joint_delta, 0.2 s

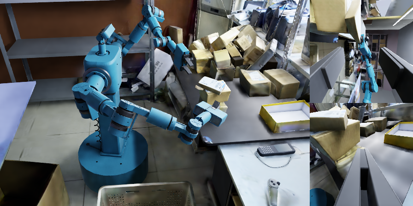R joints 8 46 139 47 21 64 -95, 701 -386 179, 43 86 -28, 86 -49 -17, 0. L joints -54 95 38 -92 -151 -14 -89, 551 -138 270, 48 -85 -21, 8 -20 98, 49. Camera 501 -1558 992, -9 82 -56, 99 11 0

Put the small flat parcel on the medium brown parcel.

L489503515491533487455501
